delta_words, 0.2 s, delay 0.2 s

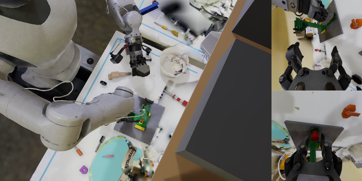R -45 1152 239, 3 100 3, 26 -3 96, 38. L 15 1049 386, 15 42 -90, -39 86 34, 100. Camera 1199, 0 96 29, 100 0 0

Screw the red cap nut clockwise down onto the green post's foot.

R left 1 away 1 tipaway 0 close 10 L right 0 close 1
